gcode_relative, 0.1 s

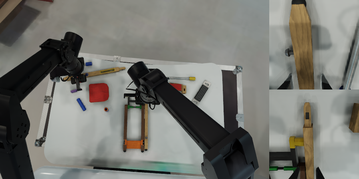R 349 -38 49, 0 0 -100, 5 -100 0, 19. L 442 242 18, 0 0 -100, 97 25 0, 33. Camera 226 3 759, 22 1 -98, 7 -100 0

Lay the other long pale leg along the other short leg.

T2 G91 G1 X0.0 Y0.0 Z0.0 A0.0 B0.0 C0.0 S33.3
